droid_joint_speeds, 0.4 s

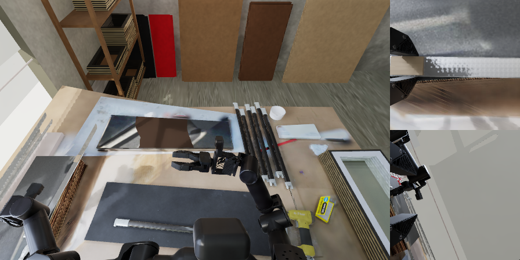R joints -48 -13 25 -109 -77 53 21, 397 173 465, -4 99 13, 92 9 -38, 61. L joints 14 74 35 -57 -20 47 -83, 197 840 139, 4 14 -99, -3 -99 -14, 33. Camera -45 55 1185, 65 3 -76, 5 -100 0

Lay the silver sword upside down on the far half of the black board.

[0.00, 0.00, 0.00, 0.00, 0.00, 0.00, 0.00, 0.40, 0.25, -0.09, 0.35, -0.34, -0.28, 0.17, -0.20, 1.00]
